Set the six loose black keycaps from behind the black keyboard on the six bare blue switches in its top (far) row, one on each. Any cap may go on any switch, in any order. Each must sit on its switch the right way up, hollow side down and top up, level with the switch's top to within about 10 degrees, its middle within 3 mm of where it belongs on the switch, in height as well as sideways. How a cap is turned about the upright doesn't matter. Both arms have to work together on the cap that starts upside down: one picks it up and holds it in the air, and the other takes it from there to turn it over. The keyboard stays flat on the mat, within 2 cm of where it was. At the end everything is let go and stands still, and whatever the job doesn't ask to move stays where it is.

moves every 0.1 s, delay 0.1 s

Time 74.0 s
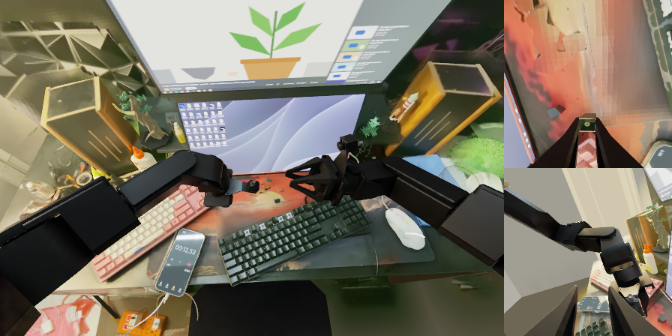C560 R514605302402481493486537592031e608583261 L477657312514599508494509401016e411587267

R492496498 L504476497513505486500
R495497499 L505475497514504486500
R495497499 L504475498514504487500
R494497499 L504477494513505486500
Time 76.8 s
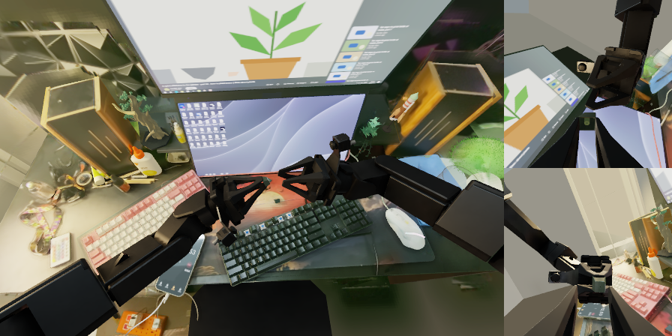C560 R511604301403478492484537592031e607582264 L503607301588465532545584471016e406598238

L500494505504500495500
Re501496504 L499494505504500495500
Re501496504 L500493505504499495500
L499494506503499497500
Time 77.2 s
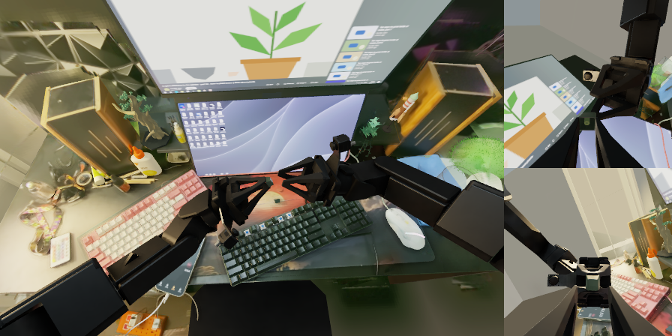C560 R511604301403478493484537591031e607582264 L504605300586457528550583475016e409599238

R500499502 L498497506
R500499502 L496498506
R499499502 L496497506
L496497506
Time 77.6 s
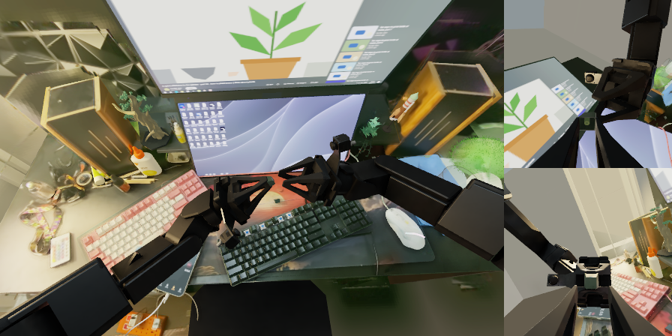C560 R511604301403479492484537592031e607581265 L505604300585455527551582475016e411600238

L497498505
L498499503
L498500502
hold
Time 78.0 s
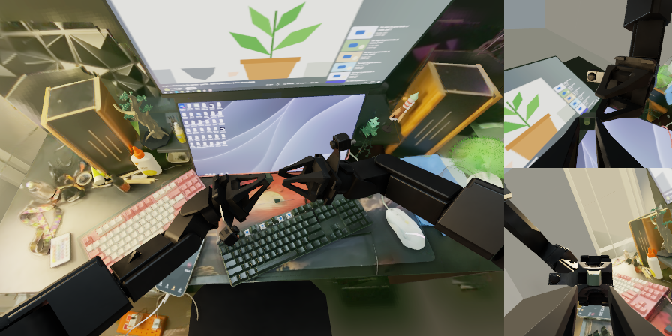C560 R511604301403479492484537592031e607581265 L504603301585455528552582476016e411600238

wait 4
R495498501
R491496502501501501500
R491494501
R490494499
R489495499
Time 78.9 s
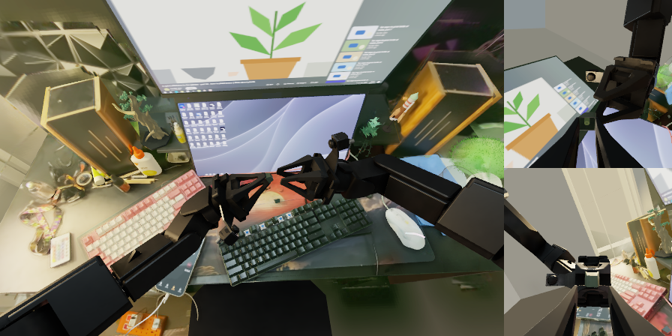C560 R510604302402479493486536592031e607581265 L504603301585454528552582477016e411600239

R487494499
R489495498
R489496498
R488496498
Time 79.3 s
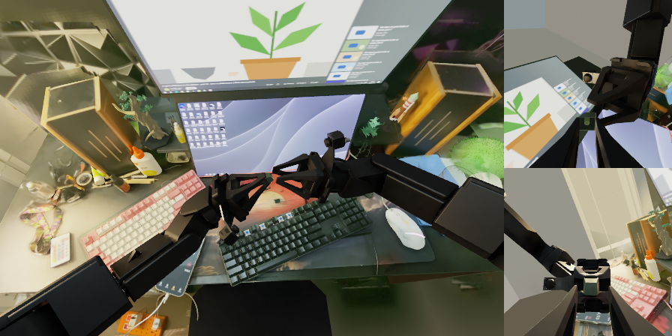C560 R508603303402479493486536592031e606581266 L504603301585454528552582477016e411600239

R488496498
R491496497
R494497498
R495497498
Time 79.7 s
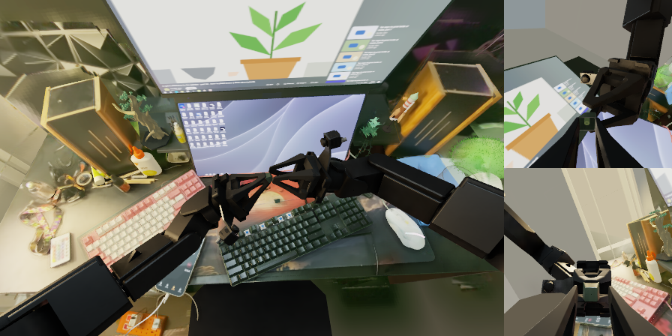C560 R506602302402479493486536592031e605582266 L504603301585454528552582477016e411600239

R495498498
R495498498
R495498499
R497499499
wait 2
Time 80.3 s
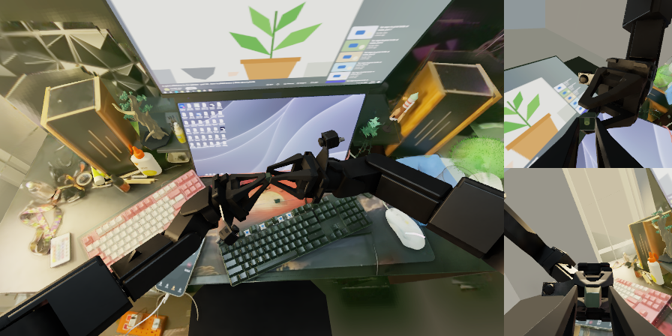C560 R505602302403478493485536592031e605582266 L504603301585454528552582477016e411600239

hold
R500500500500500500481
R500500500500500500481
R500500500500500500490
hold
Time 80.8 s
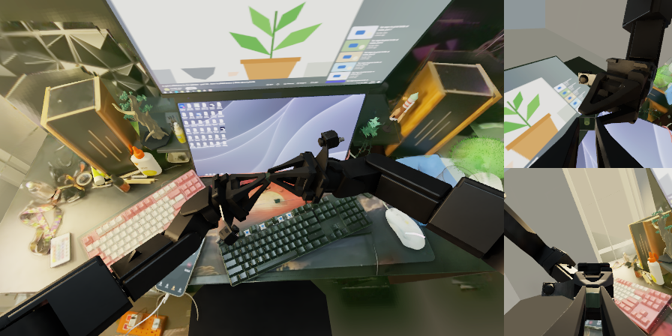C560 R504602302403478493485536592014e605582266 L504603301585454528552582477016e411600239

hold
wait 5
L500500500500500500517
L500500500500500500517
L500500500500500500510
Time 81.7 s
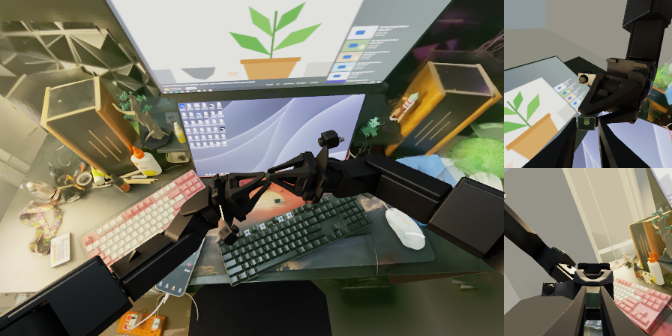C560 R504602302403478493485536592014e605582266 L504603301585454528552582477026e411600239

hold
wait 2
R502500501 L497502498
R504499501 L493504497
R507498503 L489508496
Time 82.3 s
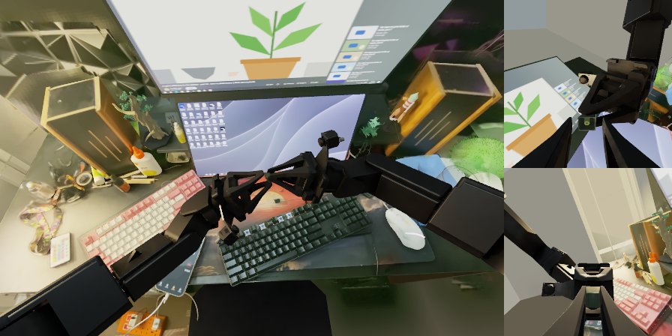C560 R504602302403478493485536592014e605582266 L504603301584454527552582477031e410600238

R509498504 L485511496
R513502504502500496500 L478515496495498502500
R518509504504499493500 L474518496491497503500
R520519502508497488500 L475516497486495504500
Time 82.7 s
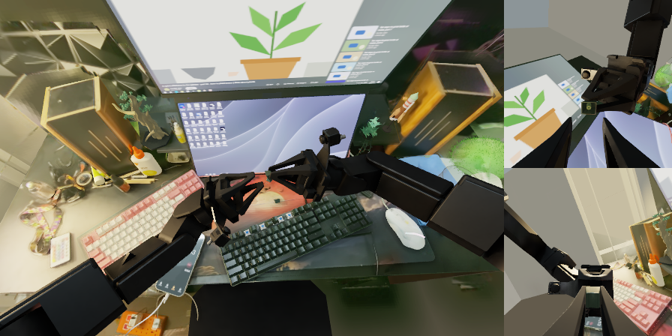C560 R506601302403479491484535592014e605581267 L498605301584454530553581475031e408599236

R516526502510497485500 L478511499483493504500
R516526504510498484500 L482503496484495502500
R517527503510497484500 L483500497484495502500
R518527502510496484500 L483501498484494503500
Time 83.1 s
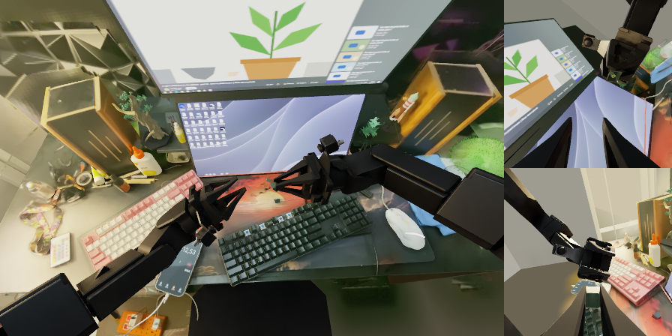C560 R509610300402499481481524595014e607579268 L489612303582470549552575460031e400595231

R516526503510497484500 L482501497484495502500
R517528501510497484500 L483501497484495502500
R517527498510496484500 L483501498484494503500
R515526497510495484500 L484500498484495502500
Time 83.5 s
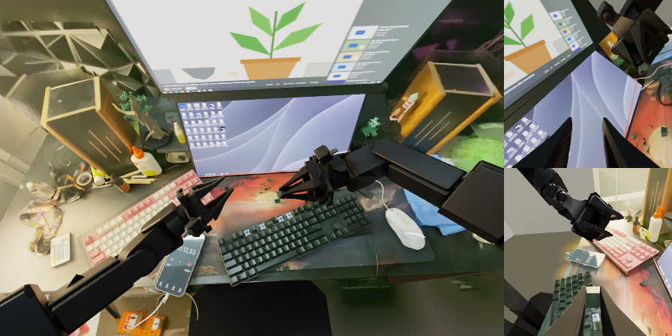C560 R513621299406524476479514597014e608576270 L482616305576488563554565447031e393590227

R514524497510495485500 L485500497484495502500
R514525498510495485500 L484501498484495503500
R515526496510495485500 L484500497484495503500
R515525497510495485500 L484501499484495503500
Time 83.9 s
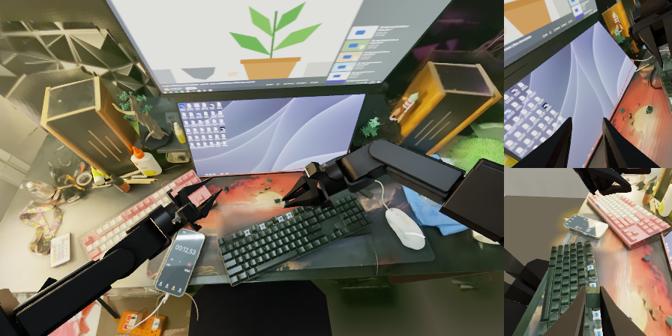C560 R516632298415547474473504596014e608575271 L474619306569509571558551437031e388585225

R515524496510495485500 L485500498484495502500
R515524497511495485500e501502497 L484501499484495503500
R514524497510494485500 L484500499484495503500
R507523497506497490500 L484500500485495503500e492491497
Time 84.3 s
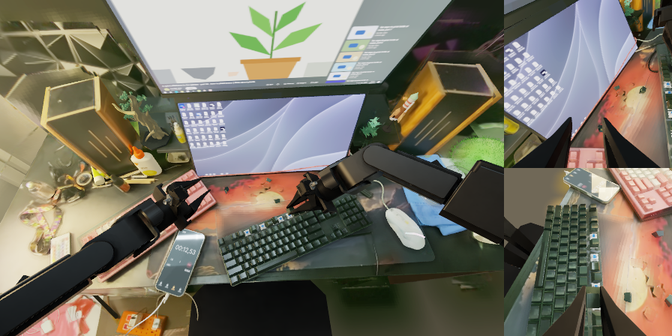C560 R520642297430568478465495593014e607575272 L467623307561532572563535431031e383580225

R503524498504498493500 L485500501485495503500e493492498
R497525498501498496500 L484499503485494503500
R494525500 L484501501485495503500
R499522501 L484498505486495503500
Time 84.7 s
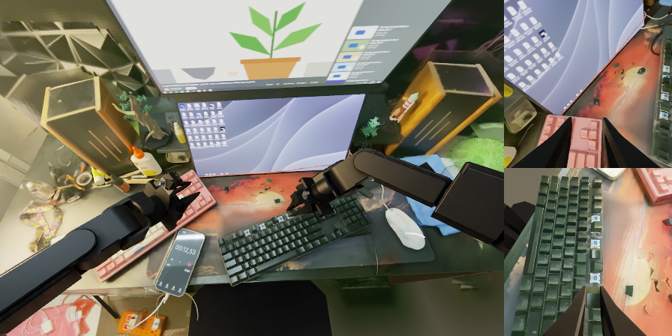C560 R520649298437575480460491591014e605577273 L460627307553553566569518430031e381577225

R502517500 L486497505488495503500
R504512499 L491496503493497502500
R503509498 L493497501494498502500
R503507498 L493498501493498502500
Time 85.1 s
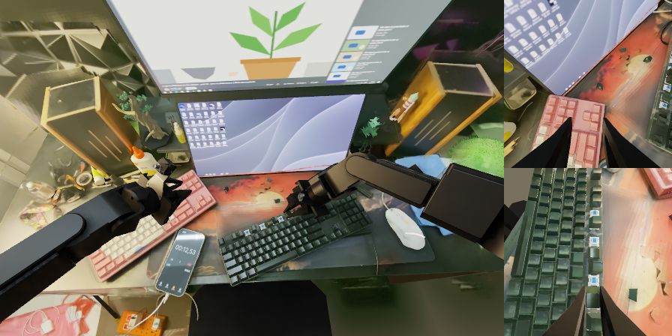C560 R519653299437575480461492592014e602578274 L455629308546567559574508433031e380575227

R502506498 L492496503494498501500
R502506498 L492497503494498501500
R502506497 L492499502496499502500
R502504499 L492499503496498502500
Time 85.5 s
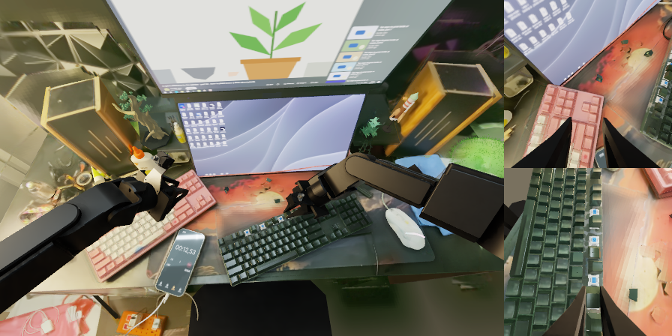C560 R519654299437575480461492592014e602578274 L453629308544573553576502435031e379574229

R501502499 L491500501494497502500
R501502499 L493499503497499502500
L495499503
R501502499 L495500501
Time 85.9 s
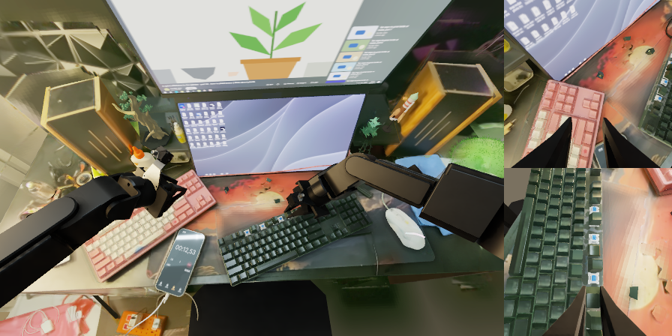C560 R520654299438576480461492592014e602578274 L452628309542576549577499436031e379574230

L495501499
L495501499
L496501499
hold
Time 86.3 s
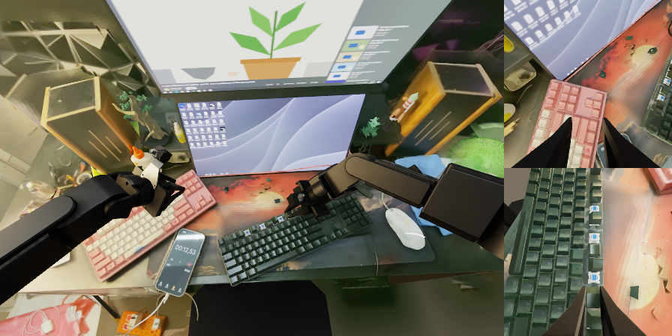C560 R520654299438576480461493592014e601578274 L451628309541576550577500436031e379573230

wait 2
R497502499
R495504498
R493505497
R494505497500501500500
R495505498
